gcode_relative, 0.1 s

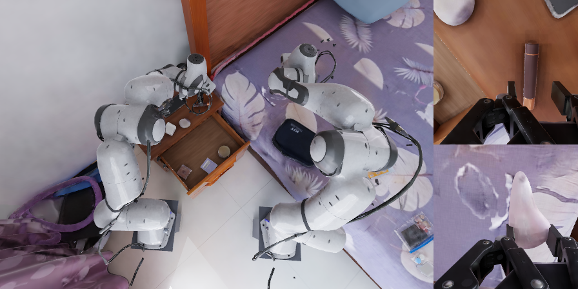R 665 -253 169, 13 10 -99, -77 64 -3, 44. L 633 142 54, -2 0 -100, 98 18 -2, 49. Camera 10 18 1163, 31 1 -95, 7 -100 1

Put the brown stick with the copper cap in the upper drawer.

T1 G91 G1 X0.0 Y0.0 Z0.0 A0.0 B0.0 C0.0 S4.3
T2 G91 G1 X0.0 Y0.3 Z-5.4 A0.0 B0.0 C0.0 S48.6
